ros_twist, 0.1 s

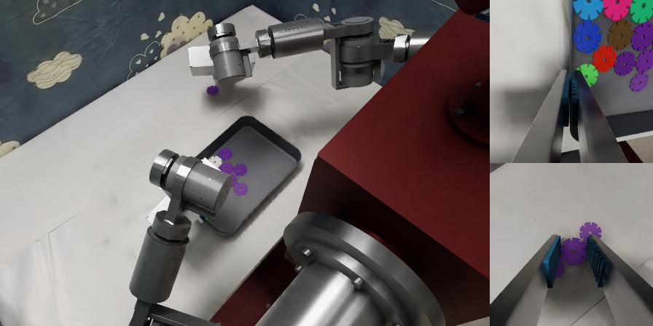R 537 -187 37, 38 -33 -86, -67 -75 -1, 29. L 294 128 30, 9 -17 -98, 1 -99 17, 2. Camera 18 290 761, 35 -38 -86, -74 -68 0

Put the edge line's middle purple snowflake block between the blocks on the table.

right_twist: {linear: {x: 0.009, y: 0.011, z: -0.016}, angular: {x: 0.02, y: -0.01, z: 0.04}}
right_gripper: {position: 0.025}
left_twist: {linear: {x: 0.000, y: 0.000, z: 0.000}, angular: {x: 0.00, y: 0.00, z: -0.02}}
left_gripper: {position: 0.000}
